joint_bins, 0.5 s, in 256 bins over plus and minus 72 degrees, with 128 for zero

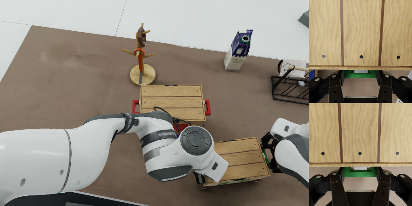R joints 13 -16 -12 -151 9 133 -111, 397 -361 72, -6 17 -98, 95 30 -1, 57. L joints -22 15 -42 -120 11 141 5, 319 -119 76, 5 -17 -98, -95 -32 1, 58. Camera 147 0 880, 44 9 -89, 19 -98 -1

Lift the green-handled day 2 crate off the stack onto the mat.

129 128 127 128 128 128 128 50 129 128 127 128 128 128 128 50
